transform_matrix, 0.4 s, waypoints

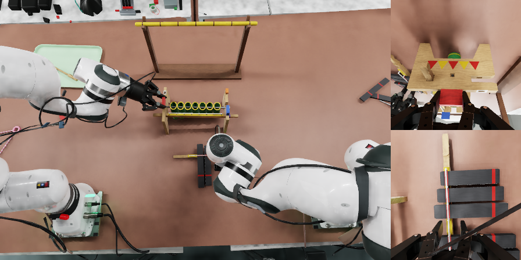R 163 -66 45, 15 -4 -99, -99 2 -16, 36. L 383 156 149, -3 -71 -71, 100 -4 -1, 41. Camera -90 16 1039, 36 1 -93, -3 -100 -2
right matrix: -0.028 -0.988 0.155 0.163 -0.999 0.022 -0.037 -0.066 0.033 -0.155 -0.987 0.045; gripper: 0.036
left matrix: 0.025 0.999 -0.034 0.383 0.705 -0.042 -0.708 0.156 -0.709 -0.006 -0.706 0.149; gripper: 0.041

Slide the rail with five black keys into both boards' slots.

right matrix: -0.029 -0.985 0.168 0.173 -0.999 0.021 -0.050 -0.060 0.046 -0.170 -0.984 0.024; gripper: 0.030
left matrix: 0.026 0.999 -0.034 0.383 0.705 -0.043 -0.708 0.156 -0.709 -0.005 -0.705 0.149; gripper: 0.000
